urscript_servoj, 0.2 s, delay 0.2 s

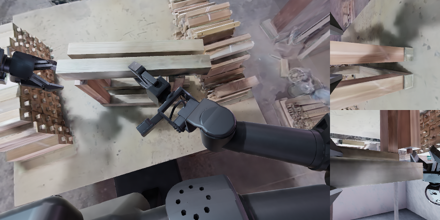R joints -41 -100 66 -155 11 27 -23, 391 -180 324, 85 53 0, 1 -1 100, 45. L joints 63 136 59 -93 -114 -10 59, 469 79 266, -16 -69 -71, 97 -23 0, 60. Camera 149 -201 725, 24 -8 -97, -27 -96 1
servoj([-0.7088, -1.7504, 1.1534, -2.7133, 0.1995, 0.4691, -0.4056]) # right
rq_move(147) # right
servoj([1.0941, 2.3784, 1.0341, -1.6251, -1.9852, -0.1719, 1.0294]) # left
rq_move(111) # left

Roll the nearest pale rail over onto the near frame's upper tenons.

servoj([-0.6977, -1.7299, 1.1617, -2.7042, 0.2210, 0.4892, -0.4120]) # right
rq_move(255) # right
rq_move(110) # left
